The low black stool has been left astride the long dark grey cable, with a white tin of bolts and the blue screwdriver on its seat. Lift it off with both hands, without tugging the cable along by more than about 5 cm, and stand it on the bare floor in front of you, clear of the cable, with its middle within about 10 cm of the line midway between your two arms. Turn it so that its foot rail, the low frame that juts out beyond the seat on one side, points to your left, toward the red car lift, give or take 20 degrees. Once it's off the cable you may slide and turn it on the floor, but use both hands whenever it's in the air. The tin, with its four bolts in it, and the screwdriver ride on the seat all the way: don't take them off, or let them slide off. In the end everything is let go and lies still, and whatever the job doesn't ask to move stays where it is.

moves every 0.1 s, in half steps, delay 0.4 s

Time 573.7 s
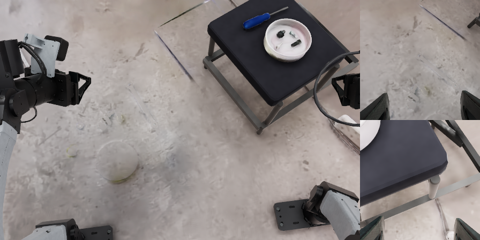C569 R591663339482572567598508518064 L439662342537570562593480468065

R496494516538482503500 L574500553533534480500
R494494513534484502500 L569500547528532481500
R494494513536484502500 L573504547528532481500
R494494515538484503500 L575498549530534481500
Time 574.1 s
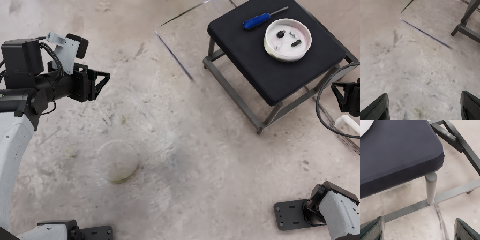C569 R592668340478564574597510521064 L448667348550561562586476454065

R496494514534484502500 L567496542530530483500
R494494513534484502500 L572502541528532481500
R496492516538484501500 L573502543531534479500
R494498513534484502500 L572500541528534481500
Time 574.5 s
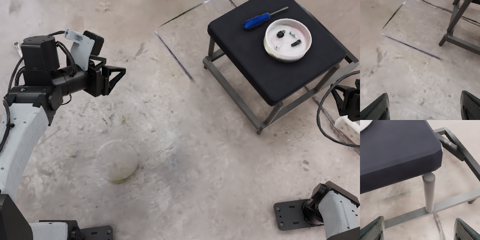C569 R593672341474554580596510525064 L458672355562551559577475441065

R496498514534484502500 L576502541528534481500
R498494518536484502500 L577492545533536480500
R496494516534486504500 L567478542533532480500
R496496514534486504500 L569478545535532478500
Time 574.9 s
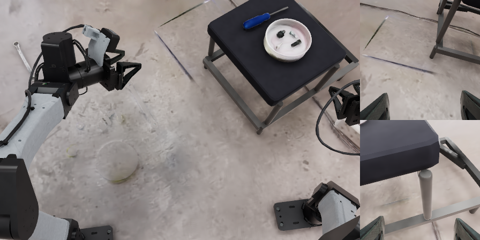C569 R594676342470544585595509529064 L467677362573541554566476429065

R498492514536486502500 L573480543535534478500
R499490512532488502500 L568480538531532479500
R499492512534488502500 L572488537530534481500
R498488514536488500500 L568488534528534481500
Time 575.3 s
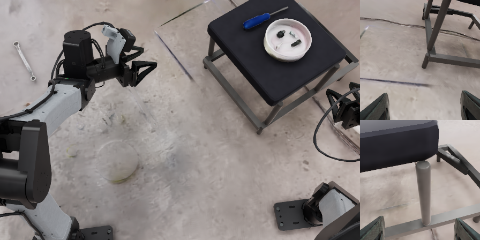C569 R595681343466534588594509533064 L477683368583531546554478419065

R499490512534488500500 L566488534528532481500
R499482510534488498500 L561494525524530483500
R499472510533490494500 L552494518522528485500
R499472506531490492500 L544490515520524486500
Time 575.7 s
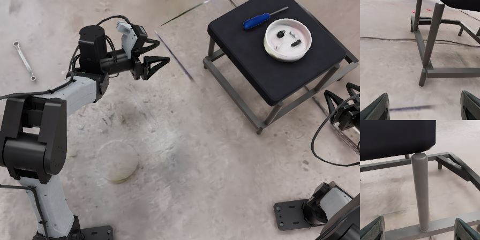C569 R595685345463523590593510536064 L487685375591519538541483410065

R496472503527490491500 L537490512518520488500
R496476502523492493500 L531492508513518491500
R494478499519492494500 L528494505511516493500
R494482499517494494500 L524496505509514493500
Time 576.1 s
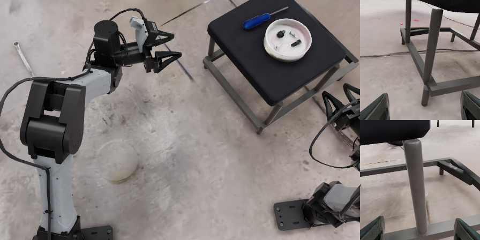C569 R596688346460514591592511539064 L494687380595511529530489405065

R494484497515494496500 L524498505509514493500
R496488498512494497500 L524502505509512495500
R496490498512494497500 L524504503507512495500
R496490498510496497500 L518502500504510497500
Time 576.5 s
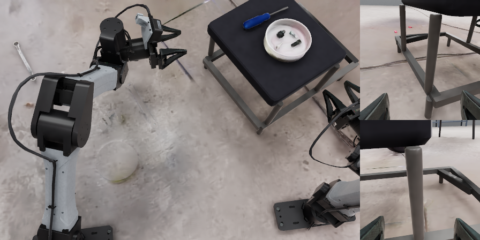C569 R596687347458507591591506541064 L499687383597505522522494403065

R494488497508496497500 L514500500504508497500
R495486495506496497500 L508498499504506498500
R495490495 L508498499504506498500
R494494497 L508500499
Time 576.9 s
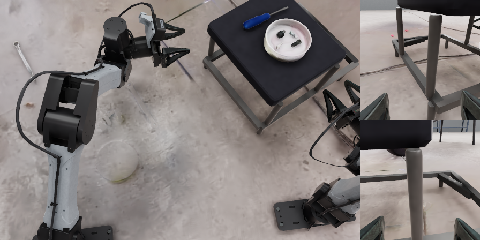C569 R596687348458503591591504542064 L501687384598502518518496402065

R496496498 L508498499
R496498498 L506502499
L504502498
hold
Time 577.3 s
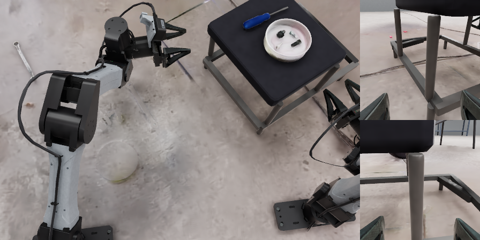C569 R596686348457501590590502543064 L502687384599501517517497402065

hold
hold
hold
R497494512 L513498495500498500500
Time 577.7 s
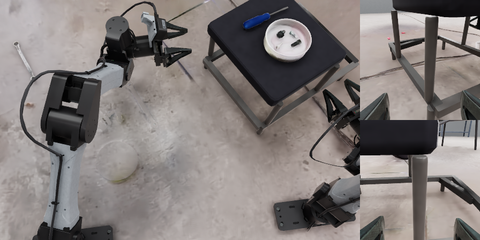C569 R596686347456501590590502544064 L503687384599501515515498401065

R491490521500496500500 L525496491500496500500
R485494541 L552494488498494500500
R479502558500496500500 L570494488498492500500
R488506549 L553494494498490500500
R497506544496504502487 L546488503498490500500
R501498538498508502487 L537482514500488500500
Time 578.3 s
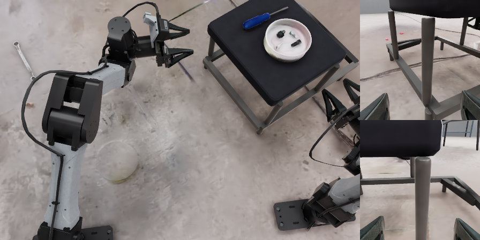C569 R594685348454500589589501546064 L505687383599500514514498401065

R495494540498506500493 L534480520500488500500
R498494532 L524488521498488502500
R503492525498506500484 L522496515496492502482
R506488521500506500484 L521502513494494503482
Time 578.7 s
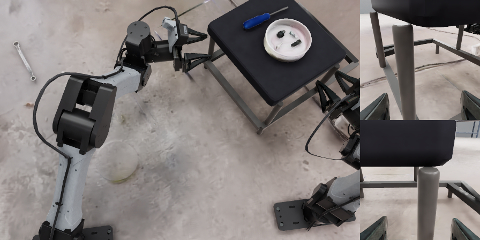C569 R591685354451501587587501549055 L517687379599500513513498401065

R504484519500504498491 L516500514494494503490
R502486518 L514500514494494503500
R502486516 L514500514496494503500
R502490514 L509504511496494502500
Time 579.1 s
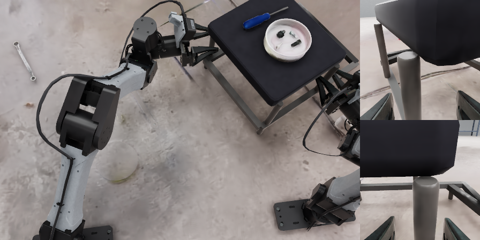C569 R589685357451501587587503549041 L521683381599499516516500401053

R503494512 L509506509496494502488
R505494513 L509504509496494503488
R503492512 L509500511496494502493
R503492512 L505500511496494502500
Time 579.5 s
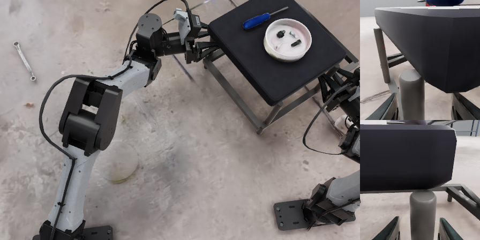C569 R589683358452501588588503548036 L524681382599499516516500401048

R503492510 L501504508496496502500
R503496506 L499510508496496503500
L499508508496496503500
L499508508496496502500
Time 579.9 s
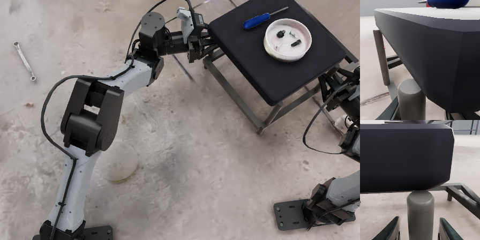C569 R589683359452502588588503548036 L525680382599500516516499401037

L497506506
L498504504
hold
hold
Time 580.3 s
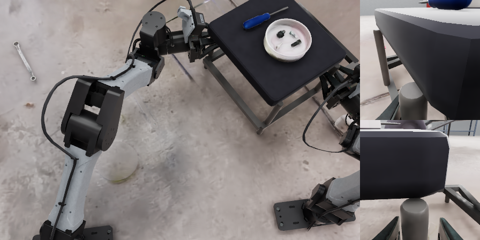C569 R590683360453502588588502547036 L525680382599500517517498401037

hold
hold
R498500498502500500464 L500500500500500500464
R498500498502500500464 L500502500500500500464
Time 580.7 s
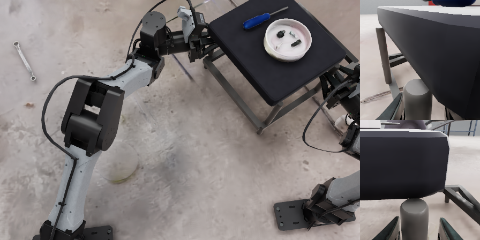C569 R590683360453502588588502547036 L525681383598501518518498402037

R500500500500502502486 L500502496500502500485
R502500500500502502486 L501500492496504500487
R502500500500502502486 L501500494496504500487
L501502494496504500487
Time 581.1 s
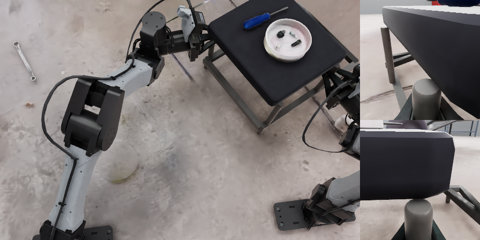C569 R589683360452502588588501548015 L525681384598501521521498402016

R502496500 L501496494
R502494500502502502490 L501492494500504498490
R504480500506502501490 L501472494502504496490
R504466500508502499490 L501454494507504495490
R504434500511502495490 L501418492511504493490
R504404500515502494490 L499382492515504492490
R504376500517502494490 L499352490517504490490
R505382505521500496490 L501354490519502490490
R507390509523498497490 L501354490521500490490
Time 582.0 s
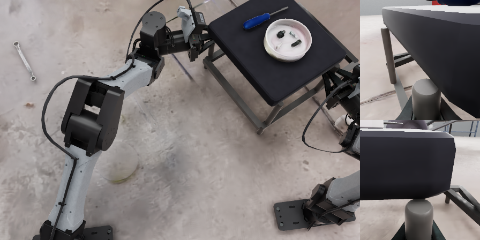C569 R589683360452502588588500548015 L525681384598501521521500402015

R507396511527496497490 L499356492525498489490
R507398511527496497490 L499356492525498489490
R507398509527496497490 L499356492527498489490
R507398509526496499490 L499356492527498489490
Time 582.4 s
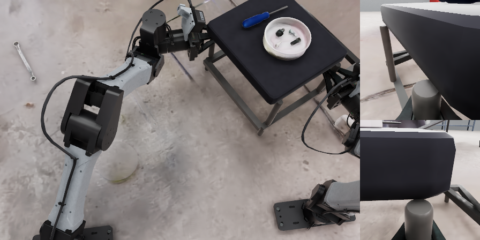C569 R589680359455507589589501545015 L525681384598502519519496402015

R505372509529496497490 L497326490530498487490
R501378506531496496490 L497332490532500486490
R498388504531494494490 L495342489536500484490
R496406502531492490490 L493354489542502483490
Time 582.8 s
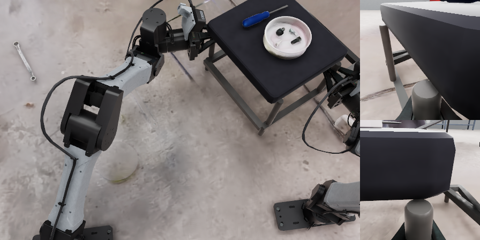C569 R589679359455507589589501545015 L525680384598503519519495402015

R496414502532492488490 L493358489546500483490
R496414502532492488490 L493358489546500483490
R494414499532492488490 L493358489546502483490
R494410499532492486490 L493354489546502483490
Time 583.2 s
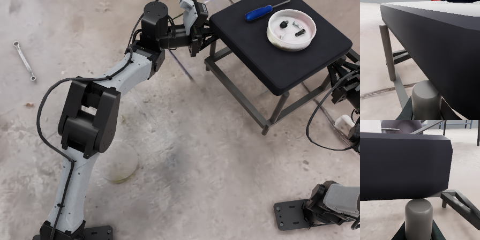C569 R590675360456507590590505544015 L526677384598506519520488403015

R494410497532492486490 L493352489549502482490
R494422497530494481490 L495364489551502482490
R494438497529496479490 L495376489552502482490
R490450499527496477490 L491386489554500482490
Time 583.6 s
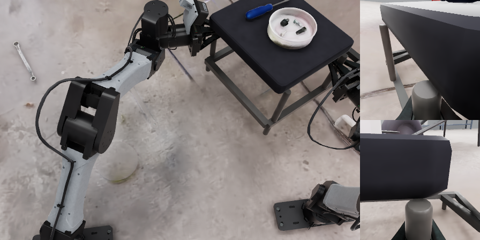C569 R590673360456506589590506544015 L526676384598507520520486403015

R488454503525494477490 L487390488554500482490
R481448508525490477490 L474384483554496482490
R474442513525488477490 L464378478556492483490
R459438519527482477490 L445372471558484483490
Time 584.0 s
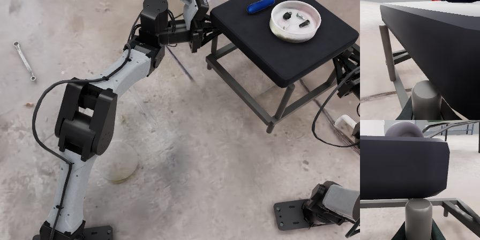C569 R590667360454502589589507545015 L526672384598506520520484403015

R449434526529478475490 L433366470562482483490
R438436533531474476490 L421366466564476484490
R431440540531470478490 L415372466564472486490
R424456547531466479490 L410384463564468488490
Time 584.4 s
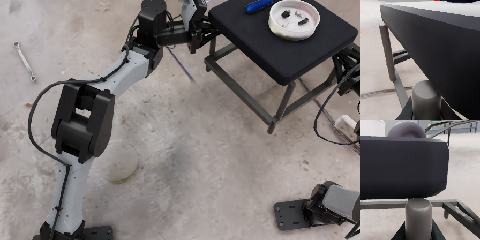C569 R589665361451503587587509548015 L524671382597507522523481405015

R419472551528464481490 L410396463563466491490
R437480539528472481490 L431406470563474493490
R437482537532474484490 L435406470565476494490
R433476538534472484490 L433402468569474494490
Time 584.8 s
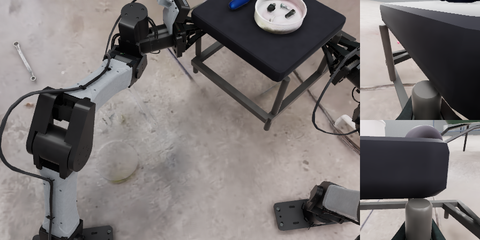C569 R581660365442502581581508558015 L514665379594507533533482408015

R437470539538474484490 L437398470571474494490
R429464542538472484490 L433392470573474497490
R427460542540472485490 L435390470575472499490
R433462538540474487490 L441392471575474499490
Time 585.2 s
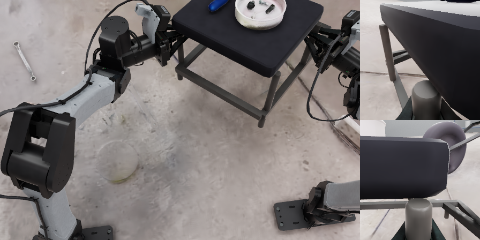C569 R569661372428503570570512571015 L501665374587510549549480415015

R427468540540472487490 L441394471572474501490
R425476539538472488490 L441402471570474502490
R431482538535474490490 L445406473568474504490
R425488537533474492490 L445410471568474506490
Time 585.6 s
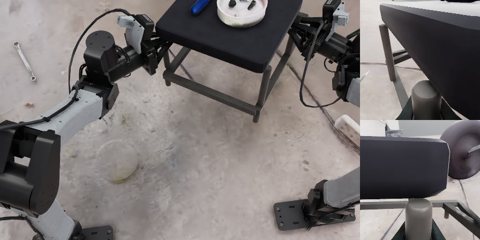C569 R558660379419502558558511581015 L490664370578510561562481424015

R423492537533472492490 L447410472568474508490
R429492536533474494490 L449410474567474510490
R425500535533474494490 L451418474565474510490
R425508535533476496490 L453428474565474512490
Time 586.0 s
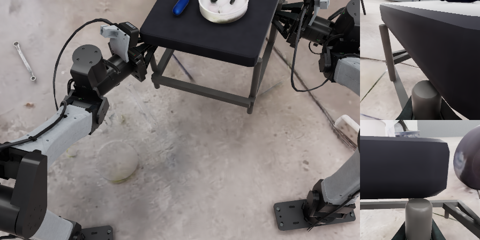C569 R547658385411501545545510589015 L481662367569508572572483433015

R436508529533480496490 L460428477565478512490
R436520529531480496490 L462440479563480514490
R436528529531482498490 L464450482561480513490
R451520522531486498490 L470442484563482514490
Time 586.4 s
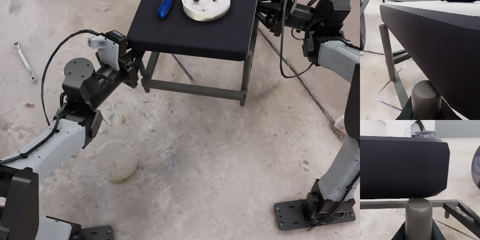C569 R536659391405499532531509595015 L473663364557508582582485444015

R453528521531488498490 L474450485561484513490
R455534519531488498490 L476458485561484515490
R457536523531490498490 L475464489561484513490
R463544522528492499490 L479472491559486513490
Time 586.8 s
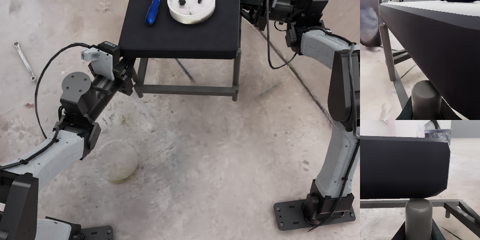C569 R527663396402499521521508597015 L468667362549508587587486453015

R476546515527498497490 L487474494555490513490
R485544510525500497490 L491474493553494512490
R489546507519502496490 L493484493544496515490
R489558505511504495490 L493504491534496516490
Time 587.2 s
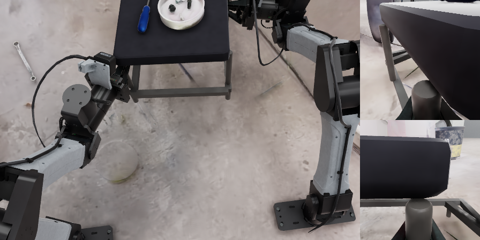C569 R519670399401499511510507599015 L463673360541507591591487460015

R490574503501504494490 L493528487520498519490
R490592501493506493490 L492554485508498519490
R490592501489506493490 L492558485504498521490
R492600501483508492490 L492570483498498520490
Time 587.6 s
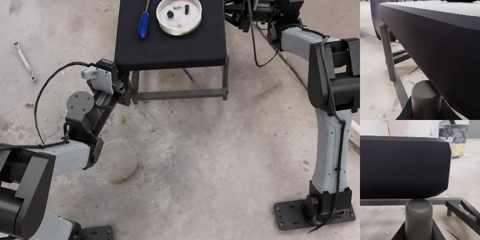C569 R518675400400499508508504600015 L462678360539505592592489462015

R492606501477508491490 L492578483492498519490
R492604501475508491490 L490574483494498517490
R492604501475508491490 L490574483494498517490
R492604501475508491490 L490574483494498517490
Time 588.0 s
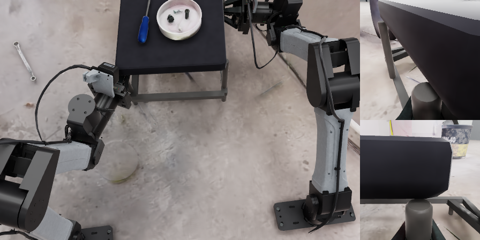C569 R518676399400499506506501600015 L462681360539505592592491461015

R492604503475510491490 L490572483494498517490
R492604503475510491490 L490574483494498517490
R492602501475508491490 L490572485492498517490
R492596501475508493490 L492572485488498517490
R490584501475508493490 L491572489482496514490
R488566501475506493490 L489572493477496509490
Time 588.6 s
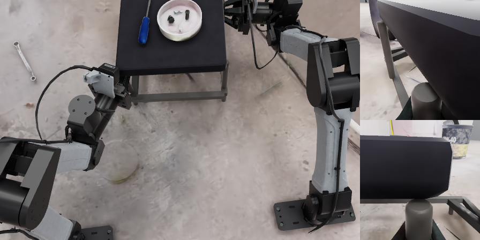C569 R518677399400499505505501600015 L462681360540504592592492461015

R488554499476504495490 L487572494475496505490
R488554499476504495490 L487572494475496505490
R488554499476504495490 L487572494475496505490
R490558499476504495514 L487574494475494505514
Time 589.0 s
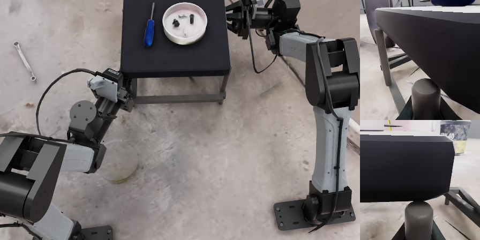C569 R519682400400500507507501600015 L464681358541500591591500459015

R490562499478504495506 L485576494477494505506
R492560499482504496531 L487572494479496504532
R504558497486500496523 L490554503482496498524
R528560499490504497531 L490534501489498493532
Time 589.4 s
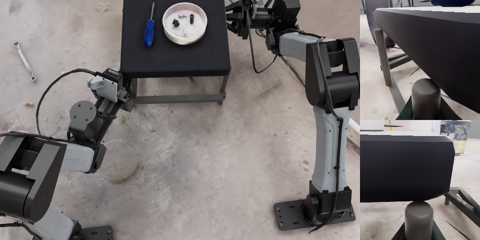C569 R519682400400500507507501600015 L464681358541500591591500459015

R542562501492506497518 L489532493489500493518
R559562495490512497510 L482538480485504492510
R573554495490520497500 L479536469483508492500
R590542485490528497500 L472532462483514492500
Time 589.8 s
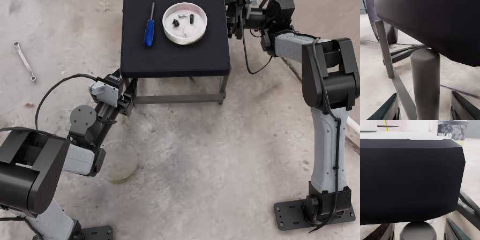C569 R515682400401500510510501599050 L462684357540500591591504460050

R591516477496532498500 L472522462483518492500
R582488474504530498500 L476512467487520490500
R568476474508524499500 L483510478487520490500
R553486474506520497500 L490518487483522490500
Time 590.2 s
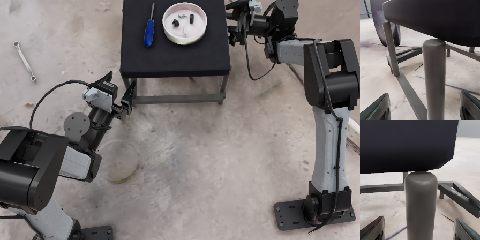C569 R520688400402500518518503598063 L458685353540499591591505460063

R546502473500516496500 L491518493483520490500
R541510475498514496500 L495520495483518490500
R537510478498510498500 L498520498481516490500
R535510480500508496500 L498520500481514490500
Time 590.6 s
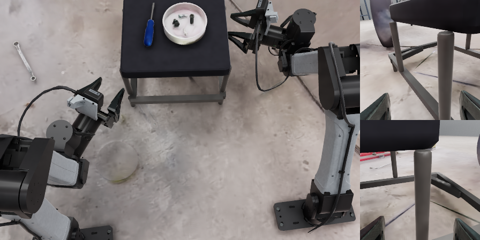C569 R531687396406500533533503594063 L452684349545497589589506455063

R533510480498508496500 L496520502481512490500
R531510479498508496500 L494518503481510490500
R533508480498508496500 L493518505481508490500
R528510483 L497518508481508490500
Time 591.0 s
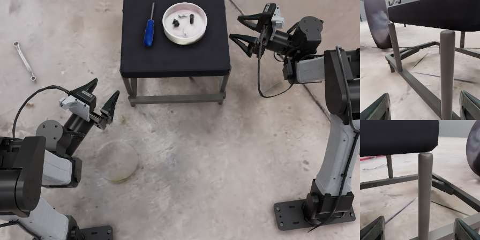C569 R534686394408500540540502592063 L450684348550497586586507450063

R524514487 L501518508481506488500
R520514488 L503518510481504488500
R518518488 L501520510479502487500
R518518486497498496500 L501520510479502487500
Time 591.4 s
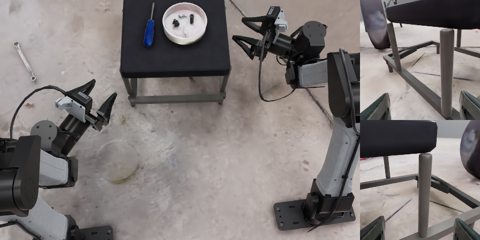C569 R536685392411499545545502589063 L448684346554497584584507447063

R516518486497498496500 L501524508479502489500
R514516488497496496500 L499524506481500490500
R505510491 L500524504483500494500
R499508492496494498500 L500518502486500496500
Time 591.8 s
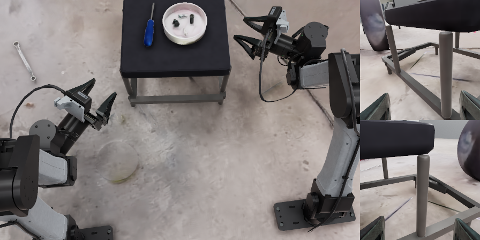C569 R537685392411499546546501589063 L448683347555496583583507445063

R497506494 L498514502492500499500
R498506496 L498504500
R498504498
hold
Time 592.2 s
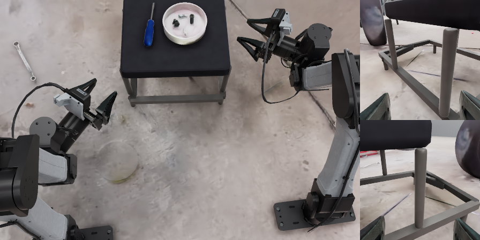C569 R540686391412501547547501588063 L448685348556500583583500444063

L500496500
L500496500
L500496500
L500496500
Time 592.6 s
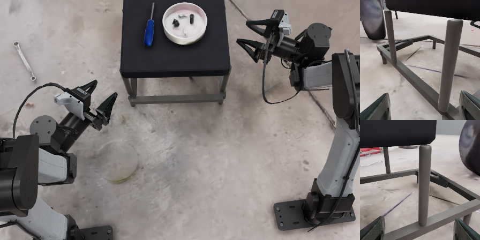C569 R539687390411502545545502589063 L448687348555502583583498445064

L500496500
L500496500
L500496500
R504500497500504502500 L494494503504502500500
R509500491500508502500 L489494505504504500500
R521498472502518502500 L476496513502510500500
R533488458504526500500 L471504521500516500500
R539480444508536501500 L468512532496520500500
R539472440510542499500 L471526539490526499500
R532474453512538499500 L484530530486524498500
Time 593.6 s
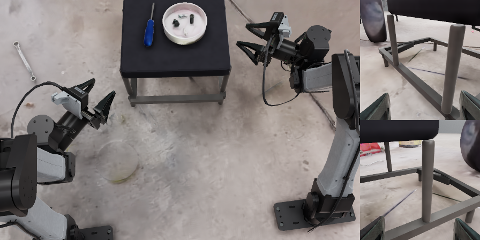C569 R539689388411503546546504589063 L446685348556500583583499444064

R526476453512540499500 L490534535486526498500
R520480450512544499500 L493536541484526496500
R512484449508540501500 L493538541484522496500
R502478448510542501500 L497538544482520496500
